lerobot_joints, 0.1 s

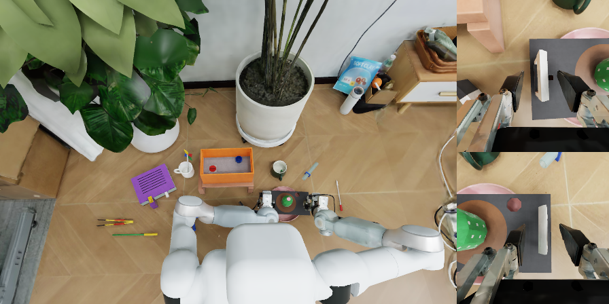R joints -22 17 -69 104 94 4 33, 352 -375 121, 50 -5 -86, -9 -100 0, 44. L joints 14 -83 75 -86 -105 -7 -69, 374 -138 119, 49 -13 -86, -14 -99 7, 43. Camera 44 59 1506, 41 0 -91, -5 -100 -2
{"right_j1.pos": -21.5, "right_j2.pos": 17.2, "right_j3.pos": -69.3, "right_j4.pos": 104.4, "right_j5.pos": 94.0, "right_j6.pos": 4.4, "right_j7.pos": 33.2, "right_grip.pos": 44, "left_j1.pos": 13.8, "left_j2.pos": -83.3, "left_j3.pos": 74.6, "left_j4.pos": -85.9, "left_j5.pos": -105.1, "left_j6.pos": -7.1, "left_j7.pos": -68.6, "left_grip.pos": 43}

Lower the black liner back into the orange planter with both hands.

{"right_j1.pos": -21.6, "right_j2.pos": 17.3, "right_j3.pos": -69.4, "right_j4.pos": 104.4, "right_j5.pos": 93.8, "right_j6.pos": 4.5, "right_j7.pos": 33.6, "right_grip.pos": 0, "left_j1.pos": 13.7, "left_j2.pos": -83.2, "left_j3.pos": 74.4, "left_j4.pos": -85.9, "left_j5.pos": -105.5, "left_j6.pos": -6.3, "left_j7.pos": -68.2, "left_grip.pos": 0}
